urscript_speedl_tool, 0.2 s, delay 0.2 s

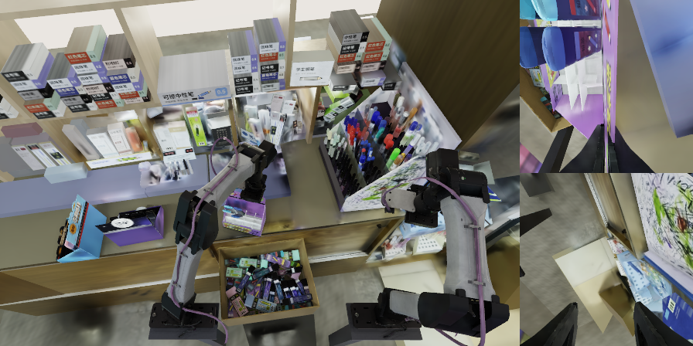R 396 732 354, 4 98 21, 25 -21 95, 40. L -43 879 489, -1 100 -2, 27 2 96, 2. Camera 1016, -2 83 56, 100 3 0

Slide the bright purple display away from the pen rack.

speedl(in_tool([0.000, 0.000, 0.000, 0.00, 0.00, 0.00]), a=5) # right
rq_move(141) # right
speedl(in_tool([0.126, -0.049, 0.000, 0.03, 0.02, -0.25]), a=5) # left
rq_move(255) # left
